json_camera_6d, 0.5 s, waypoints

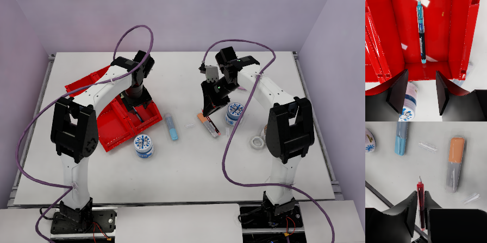R 85 -35 990, -53 39 75, 76 -18 63, 9. L -166 -51 1031, -18 25 95, 85 -46 28, 42. Camera 953, 1 -51 -86
{"right": {"position": [0.085, -0.035, 0.990], "rotation": [-0.379, -0.905, 0.194, 0.757, -0.182, 0.628], "gripper": 0.009}, "left": {"position": [-0.166, -0.051, 1.031], "rotation": [-0.504, -0.853, 0.133, 0.846, -0.456, 0.277], "gripper": 0.042}}

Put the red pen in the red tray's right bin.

{"right": {"position": [0.021, -0.085, 0.972], "rotation": [-0.191, -0.935, 0.300, 0.638, 0.114, 0.762], "gripper": 0.000}, "left": {"position": [-0.116, -0.050, 0.973], "rotation": [-0.521, -0.849, -0.091, 0.850, -0.525, 0.034], "gripper": 0.044}}
